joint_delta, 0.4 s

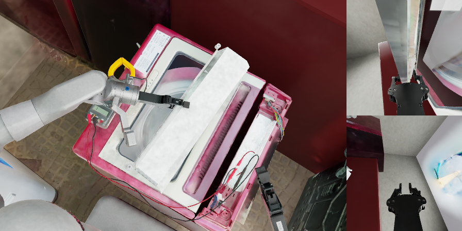R joints -22 36 37 -126 -26 -46 5, 359 -230 407, 59 70 40, -40 -18 90, 25. L joints -40 39 54 -81 52 -38 -3, 510 28 87, 38 -87 -30, 2 34 -94, 44. Camera 180 -137 1134, 26 16 -95, 49 -87 -1

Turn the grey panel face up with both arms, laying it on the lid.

R500500500500500500500501 L498493528528523509541456
